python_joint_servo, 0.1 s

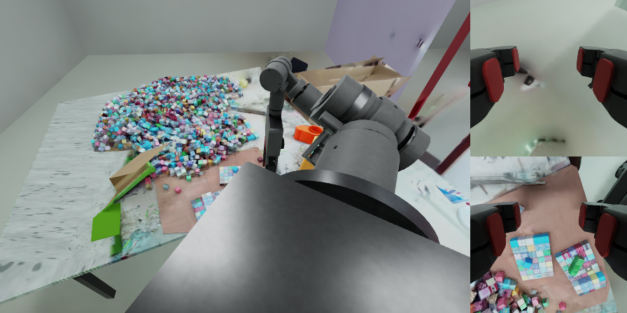R joints 114 -48 91 98 49 -122 -20, 318 -640 81, -4 7 -100, -45 89 8, 106. L joints -82 -90 107 -97 22 45 -27, 709 426 -12, 75 2 -67, 0 -100 -3, 106. Torso joints 553. Base. Head -59 46. Camera 106 -48 816, 37 -59 -71, -85 -53 -1
right.servo_j([1.986, -0.832, 1.591, 1.708, 0.860, -2.130, -0.349])
right.gripper.move(0.106)
left.servo_j([-1.433, -1.573, 1.864, -1.696, 0.390, 0.782, -0.477])
left.gripper.move(0.106)
torso.move(0.553)
base.move(0.000, 0.000, 0.000)
head.move(-1.024, 0.798)

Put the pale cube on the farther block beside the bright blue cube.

right.servo_j([1.988, -0.832, 1.588, 1.703, 0.860, -2.127, -0.360])
head.move(-1.022, 0.799)
